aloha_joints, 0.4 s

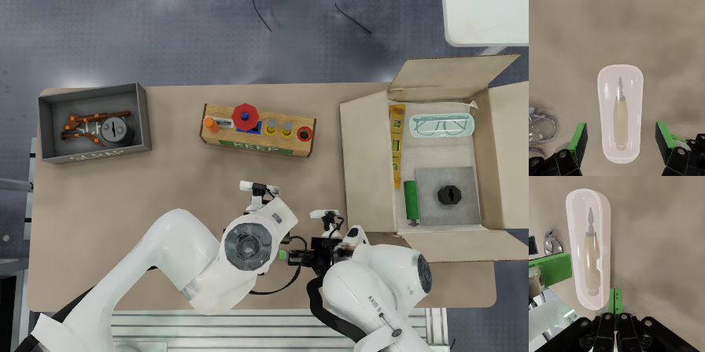R joints 19 -5 19 -149 84 145 -32, 349 -40 34, 3 70 -71, -3 -71 -70, 0. L joints 0 7 -45 -123 6 129 -44, 400 24 68, 0 0 -100, -3 -100 0, 78. Camera 445 -2 904, 11 1 -99, 1 -100 -1
[0.002, 0.117, -0.777, -2.147, 0.109, 2.245, -0.766, 0.90, 0.330, -0.088, 0.334, -2.597, 1.473, 2.539, -0.552, 0.00]

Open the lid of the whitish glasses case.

[0.000, 0.165, -0.775, -2.168, 0.159, 2.297, -0.801, 0.90, 0.338, -0.046, 0.352, -2.576, 1.511, 2.566, -0.580, 0.00]
